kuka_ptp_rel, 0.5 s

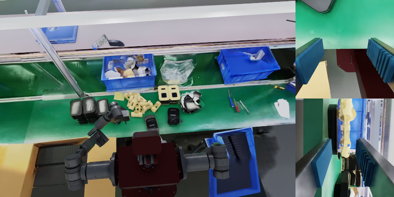R joints 114 -78 -39 73 -67 -93 -139, 275 -95 29, 93 37 -6, 5 3 100, 30. L joints -127 -98 141 -103 -33 129 -69, 357 173 152, -1 -1 -100, 0 -100 1, 56. Camera -112 2 1376, 47 -3 -88, -8 -100 -1

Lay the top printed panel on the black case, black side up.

R: PTP_REL {A1 4.58, A2 12.47, A3 -0.72, A4 22.09, A5 -2.68, A6 1.79, A7 -9.53}
R: GRIP(29.5)
L: GRIP(56.4)
